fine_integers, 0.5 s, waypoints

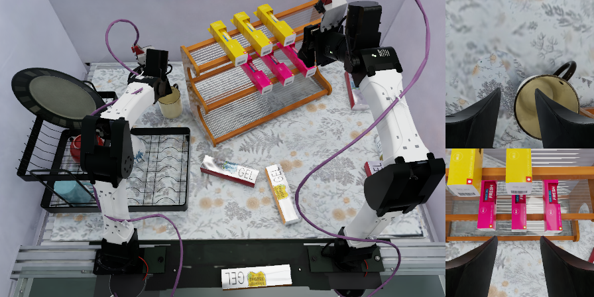R 468 -196 338, 80 41 -43, 45 -89 -1, 52. L 534 263 110, 71 28 -65, 37 -93 0, 41. Camera -183 23 941, 50 1 -86, -1 -100 -2
46839,-19639,33794,-23933,-5694,-15060,5207,53418,26344,11014,-26656,-5112,-12351,4088

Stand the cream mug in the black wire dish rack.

46839,-19637,33786,-23938,-5673,-15053,5242,52959,26243,8410,-26738,-5042,-12109,4010
